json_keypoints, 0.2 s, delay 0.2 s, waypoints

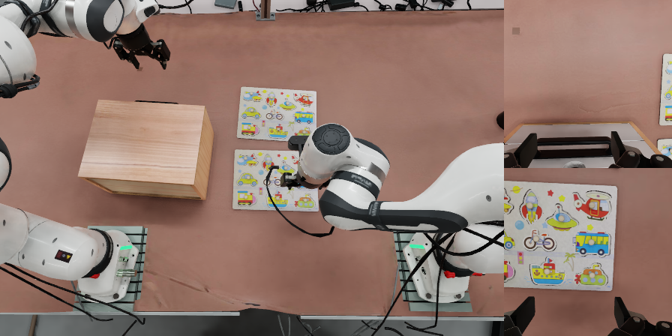R 180 -103 155, 0 0 -100, -1 -100 0, 88. L 535 361 267, -1 -4 -100, -7 -100 4, 83. Camera -52 39 1041, 31 2 -95, 0 -100 -2
{"right": {"points": [179.7, -102.7, 274.8, 180.2, -48.5, 154.8, 179.2, -156.7, 154.7]}, "left": {"points": [536.2, 364.9, 386.4, 531.0, 309.5, 268.4, 538.5, 411.7, 264.6]}}

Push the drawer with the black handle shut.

{"right": {"points": [178.1, -103.2, 274.7, 180.2, -48.9, 154.6, 178.8, -157.7, 154.7]}, "left": {"points": [532.0, 367.4, 389.7, 527.3, 313.0, 269.8, 536.3, 421.4, 269.6]}}
